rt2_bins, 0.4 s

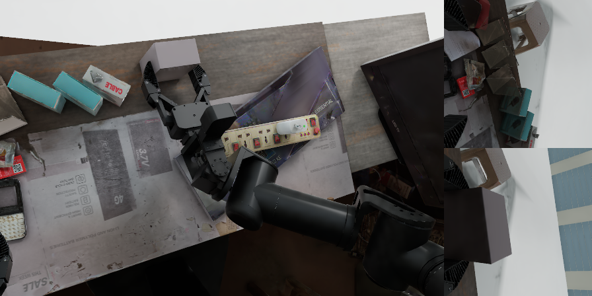R 479 -32 52, 94 6 -34, 1 -99 -16, 80. L 267 348 152, 79 -19 -58, -25 -97 -2, 105. Camera 332 126 732, -6 -33 -94, -20 -92 33

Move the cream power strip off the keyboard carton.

0 127 128 127 127 128 128 24 128 128 128 128 128 128 0
